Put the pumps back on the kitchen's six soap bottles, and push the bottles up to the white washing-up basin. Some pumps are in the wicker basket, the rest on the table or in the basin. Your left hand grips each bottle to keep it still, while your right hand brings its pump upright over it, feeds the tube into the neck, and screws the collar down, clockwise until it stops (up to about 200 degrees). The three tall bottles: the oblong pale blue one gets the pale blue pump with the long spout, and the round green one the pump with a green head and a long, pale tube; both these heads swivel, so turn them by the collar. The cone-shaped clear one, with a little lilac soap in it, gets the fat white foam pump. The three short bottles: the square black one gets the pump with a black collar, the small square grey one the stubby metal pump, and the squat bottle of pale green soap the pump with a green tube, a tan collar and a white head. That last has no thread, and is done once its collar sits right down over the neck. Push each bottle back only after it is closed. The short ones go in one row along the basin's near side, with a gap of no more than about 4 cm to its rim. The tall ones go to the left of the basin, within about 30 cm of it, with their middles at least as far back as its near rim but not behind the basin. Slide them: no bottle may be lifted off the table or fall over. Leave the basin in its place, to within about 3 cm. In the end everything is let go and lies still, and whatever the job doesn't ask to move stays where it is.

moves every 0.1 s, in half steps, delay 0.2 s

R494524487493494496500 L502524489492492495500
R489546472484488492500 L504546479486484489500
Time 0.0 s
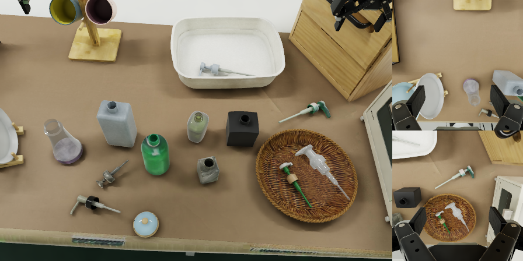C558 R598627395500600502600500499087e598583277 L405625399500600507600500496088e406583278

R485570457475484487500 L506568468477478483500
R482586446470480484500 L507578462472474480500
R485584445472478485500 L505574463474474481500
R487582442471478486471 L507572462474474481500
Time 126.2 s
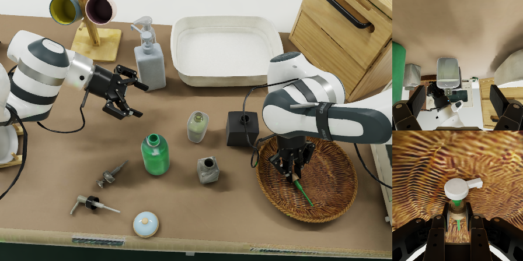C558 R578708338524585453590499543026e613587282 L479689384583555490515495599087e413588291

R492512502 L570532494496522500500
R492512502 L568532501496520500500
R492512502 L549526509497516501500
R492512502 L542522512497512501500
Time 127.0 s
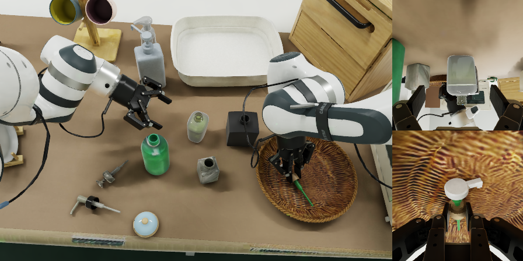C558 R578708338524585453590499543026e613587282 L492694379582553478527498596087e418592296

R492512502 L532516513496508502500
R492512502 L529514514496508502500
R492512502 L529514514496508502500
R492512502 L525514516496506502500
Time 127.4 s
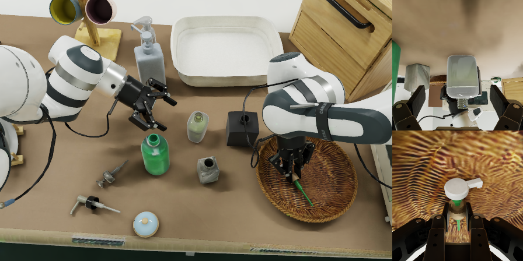C558 R578708338524585453590499543026e613587282 L495695378582553476530498596087e419593298

R492512502 L520512517496506502500
R492512502 L515510517
R492512502 L513508517
R492512502 L511508516
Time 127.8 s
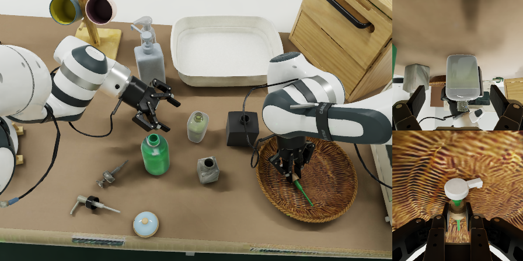C558 R578708338524585453590499543026e613587282 L497696378581552474531499595087e420594299

R492512502 L511508516
R492512502 L509508515
R492512502 L507506511
R492512502 L505502508
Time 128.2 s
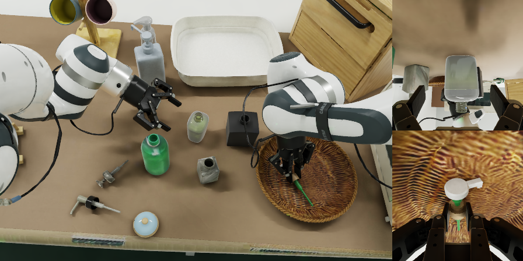C558 R578708338524585453590499543026e613587282 L498697379580553473532500595087e421595300

R492512502
R492512502
R492512502 L497496498
R492512502 L497496498
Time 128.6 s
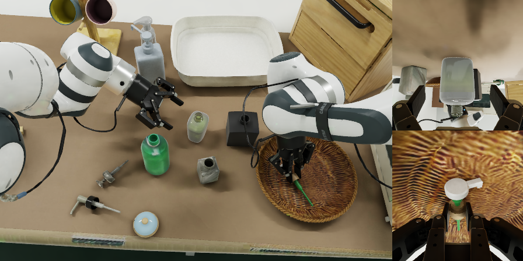C558 R578708338524585453590499543026e613587282 L499697380580553472533501594087e421596302

R492512502 L496498495
R492512502 L498498496
R492512502 L498498496
R492512502 L498498496
R492512502 L498498496
R492512502 L498498496
R492512502 L499498494
R492512502 L499498494
R492512502 L499498494
R492512502 L498498496
R492512502 L498498496
R492512502
R492512502
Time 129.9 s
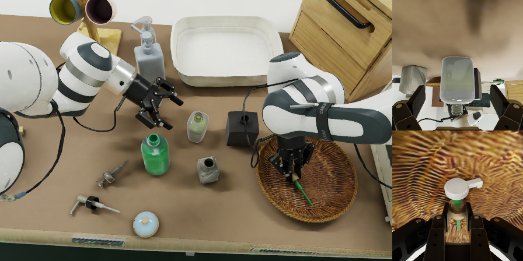C558 R578708338524585453590499543026e613587282 L499697380580553472533501594087e421596302

R492512502
R492512502
R492512502
R492512502
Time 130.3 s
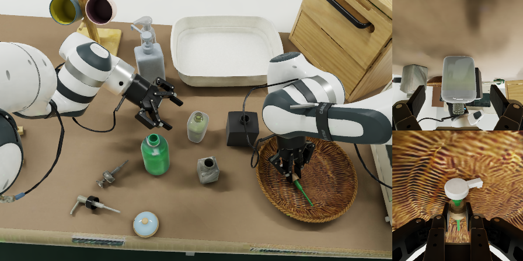C558 R578708338524585453590499543026e613587282 L499697380580553472533501595087e421596301

R496506500501500503514
R501500498500500500511
R501500498500500500511
hold
R502500501
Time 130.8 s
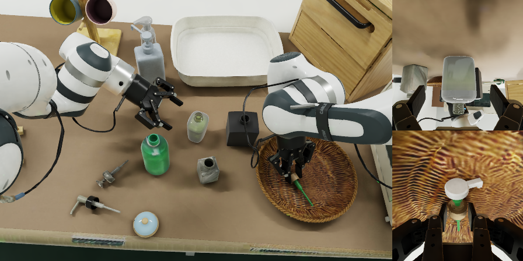C558 R578708338523585453590499543037e613587282 L499697380580553472533501595087e421596301

R501502503
R500504504502500501500
R498508503
R498508503501500503500
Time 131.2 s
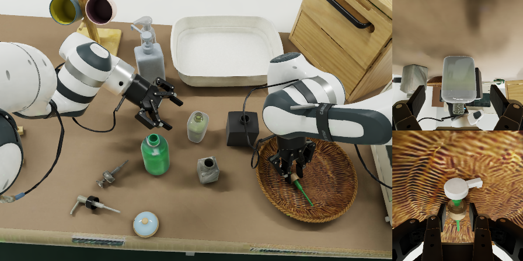C558 R579708338524585454590498543036e613587282 L499697380580553472533501595087e421596301

R499508502
R499506502
R499506502
R499504502
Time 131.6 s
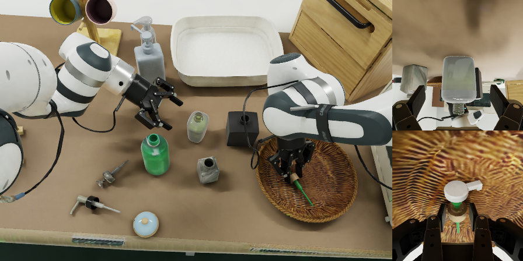C558 R578709339523586454590498543036e613587282 L499697380580553472533501594087e421596301

R499504502
R497504501
hold
R499502502499502502463
R501500503499502502463
R501500503499500502466
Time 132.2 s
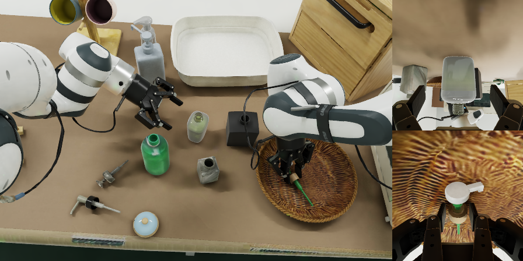C558 R578709339523586454590499543035e614587282 L499697380580553472533500595087e421596301

R501498503500500500474
R501498503500500500474
R501498503500500500474
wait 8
R495476504 L517510496
R495454508 L532520490
R490426512499500502490 L553534484
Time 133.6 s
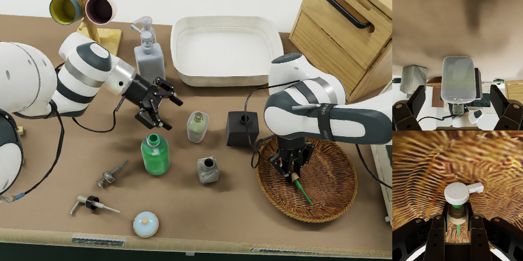C558 R578709339522586454590499543026e614587282 L499697380580553472533500595087e421596301

R488404511498498503490 L570542478
R493416503 L560532484
R486422503497494512490 L556530486
R477428502498488522490e490482463 L552526488
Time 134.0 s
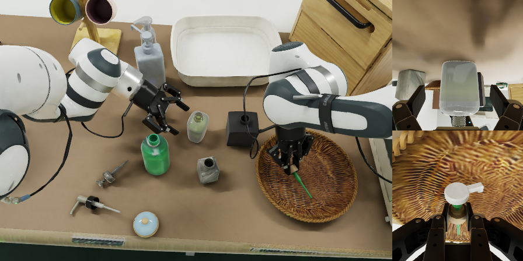C558 R576700343520587455591501543026e614586281 L506702377579554471534501594087e423597303

R464430505497484534490 L548522492
R457430508499480542490 L545520493
R450434511501478548490 L535514496
R445438512501478550490 L525508502
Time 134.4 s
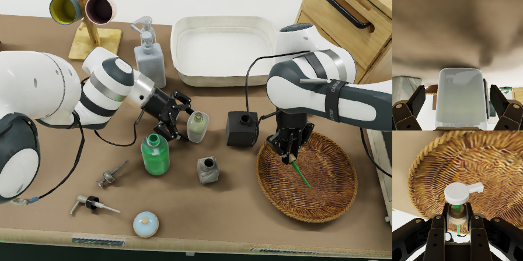C558 R571691347512590458587512548026e614585277 L512707374579554471534501594087e426599304

R439442514504476554490 L517500506
R434444515507476556490 L512496507
R431446516509476557490 L511494509502496497460
R428448516510476559490 L511494509502496497460
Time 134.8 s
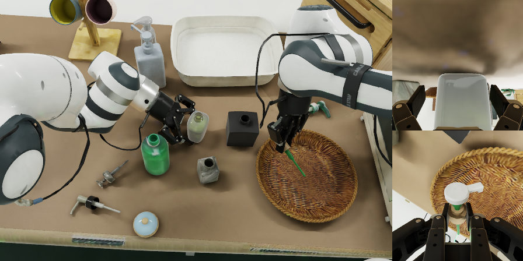C558 R564683351496592461576528559026e620586276 L514708373579554471534501594087e427599304

R424450518513476558490 L509494508500496496460
R420454518516476557490 L507494504499498497460
R418456517519476557490 L505496503501498498460
R418456517520476555490 L503496502501500498460
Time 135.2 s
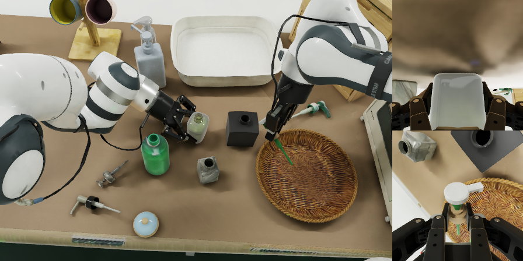C558 R555676356477591466560540569026e629589277 L514708374580553472533500595063e427600304

R419458515522476554490 L503496502501500498460
R418458514523476553490 L502498501
R417460511526474552490
R414462509526474552490
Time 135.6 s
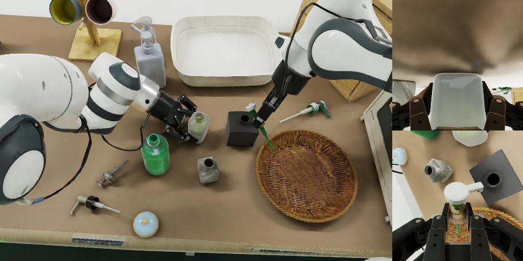C558 R545670362459588474543544579026e637595280 L515708374580553473532500595063e427600304

R412462508529476551490
R412462508530476550490e545544519
R414460509534478547490e542544520
R415460508537478547490
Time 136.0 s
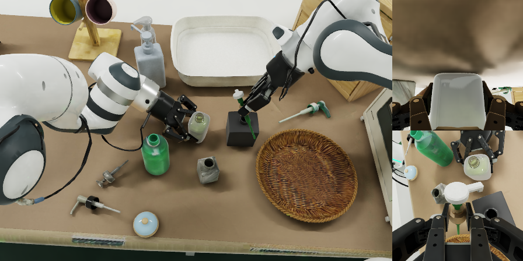C558 R534665367443580481525539589026e643600283 L515708374580553473532499595063e427600304

R415458508538478545490
R420460506539480543490
R439470499529484533490
R447480497530486528490
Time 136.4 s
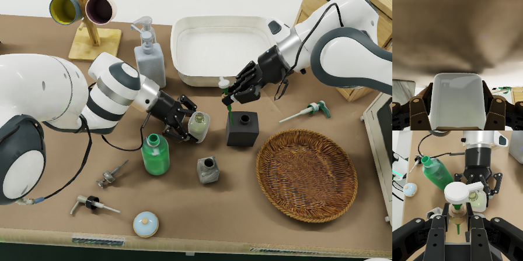C558 R523660372429569490511526596026e647606287 L515708374580553473532499595063e427600304

R453490499527488524490
R455496500528488523490
R461500499525490520490
R464502496523490517490
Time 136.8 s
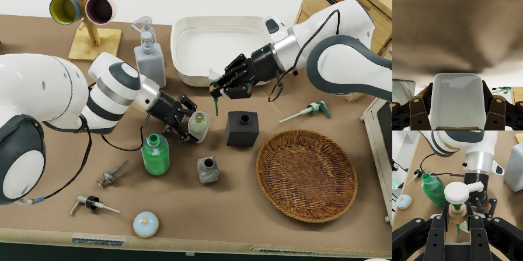C558 R517657374421561494505516599026e649612291 L515708374580553473532499595063e427600304

R470504495519492515490
R473504495519492512490
R475504494519494512490
R475504494519494512490
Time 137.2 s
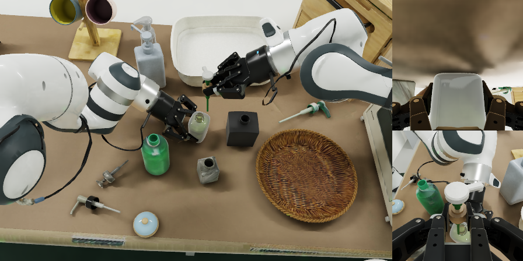C558 R513657376417556497502509600026e650616294 L515708374580553473532499595063e427600304

R479504492518494509490
R483504489515494507490
R489502488511494505490
R491500487510496504490
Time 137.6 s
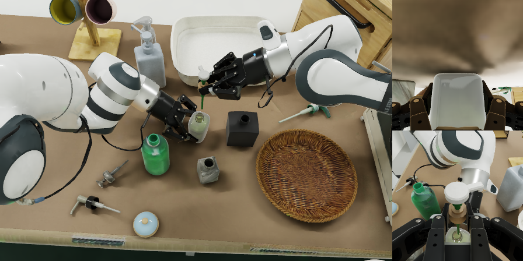C558 R510658377415553498501505600026e651618296 L515708375580553473532499595063e427600304

R494500487511496502490
R494500487509496501490
R494500487509496501490
R496500488507498500490
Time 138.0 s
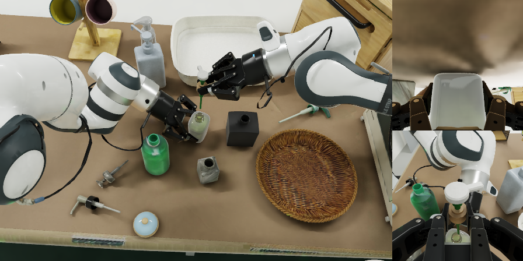C558 R510658377415552499500503600026e651619296 L515708375580553473532499595063e427600304

R499498490
R502496494
R505496496
R506496499
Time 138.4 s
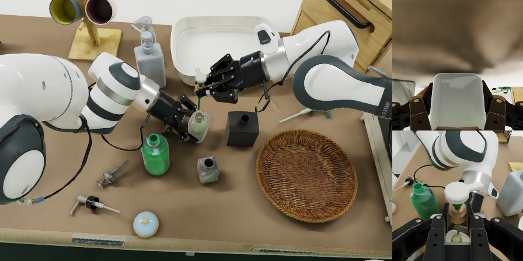C558 R509658376414551499499501600026e651619296 L515708374580553473532499595063e427600304

R507498500
R506500499
hold
hold
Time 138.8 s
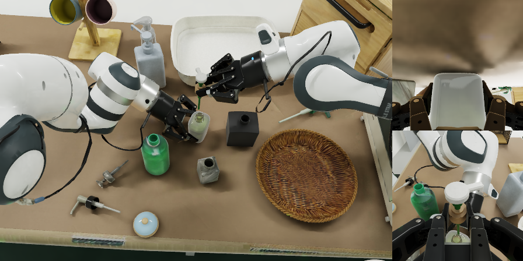C558 R509658376414551500499500600026e651619296 L515708374580553473532499595063e427600304

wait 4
R500504500500500500490 L500502500
R503508499 L500504500
R503512499501498503490 L500504500
R506518499 L500504500
R507524500
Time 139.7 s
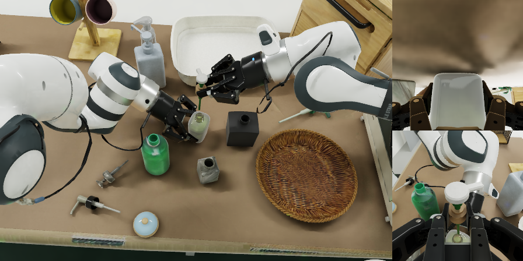C558 R509658375414551499499500600026e652619295 L515708374580553473532500595063e427600304

R506530502
R503536502501498506490
R501538503503500507490
R499542502503500507490
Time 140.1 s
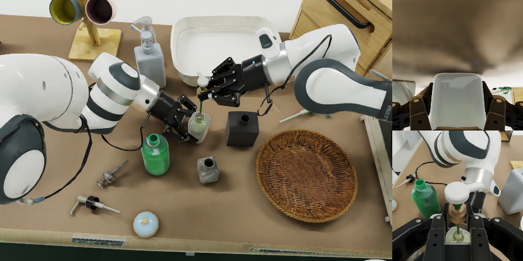C558 R511661375415552499499500600026e652619295 L515708374580553473532500595063e427600304

R496542502503500507490
R494546501500498507490
R493552503500498507490
R492556505500498507490
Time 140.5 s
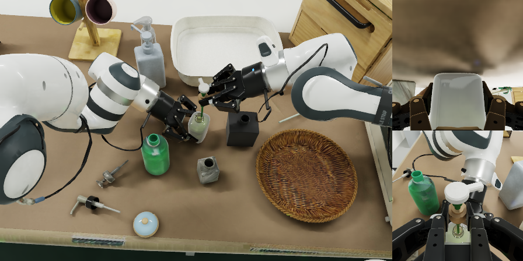C558 R511667375415553500499499600026e652620296 L515708374580553473533500595063e428600304

R492562505500498507490
R492560505500498507490
R491546504500498507490
R490534505500498507490
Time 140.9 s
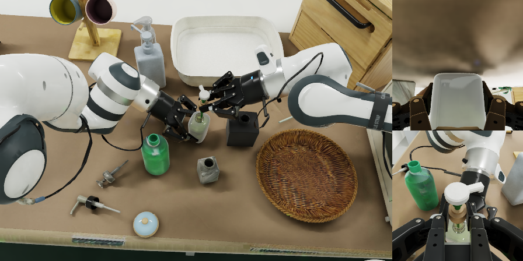C558 R512675374415553499499499600026e653623297 L515708374580553473532500595063e428600304

R490528505500500507490
R490528505501500506490
R491530504
R493532503
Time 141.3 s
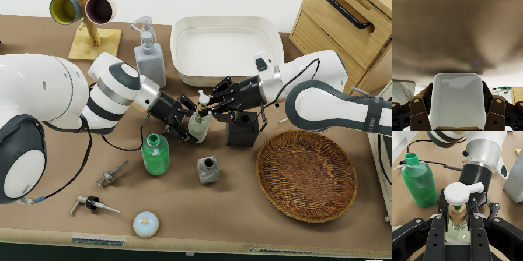C558 R511678375414552499499499600026e653625298 L515708374580553473533499595063e428600304

R493530503
R493524503501498506490
R493518503500498507490
R493514503498498506490
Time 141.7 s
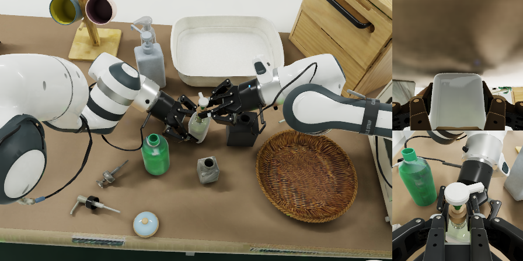C558 R511681375415552500499499600026e653625299 L515708374581553473533499595063e428600304

R493512503
R493512503
R493512503
R493510503
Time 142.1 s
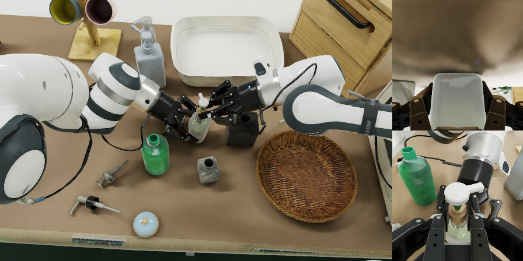C558 R511681375414552500499499600026e653626299 L515708374581553473533499595063e428600304

R493508503
R493504503
R495500504
R497496505
